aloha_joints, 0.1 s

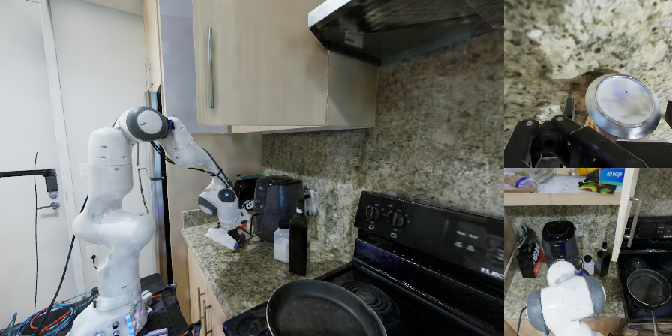R joints 38 2 -32 -150 79 156 -92, 471 76 41, 31 42 -85, -45 86 26, 88. Camera -45 -742 539, 62 78 -13, 78 -62 -1
[0.661, 0.031, -0.557, -2.611, 1.379, 2.717, -1.612, 1.00]

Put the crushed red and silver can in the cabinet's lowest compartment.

[0.661, 0.030, -0.557, -2.614, 1.382, 2.718, -1.616, 0.55]
